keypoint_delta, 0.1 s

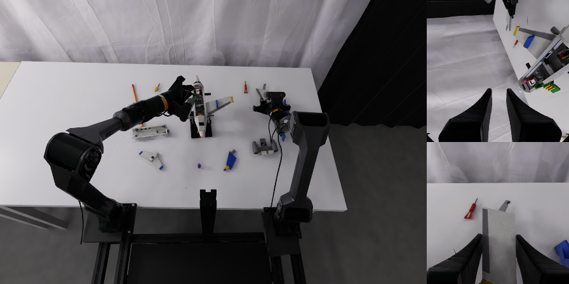R 264 867 713, -12 42 90, 99 8 10, 43. L -71 681 600, 62 34 71, -32 93 -17, 19. Camera 918, 2 87 49, 100 -2 0

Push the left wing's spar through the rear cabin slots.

R481468488524497501437493495 L495498499505495501514487491
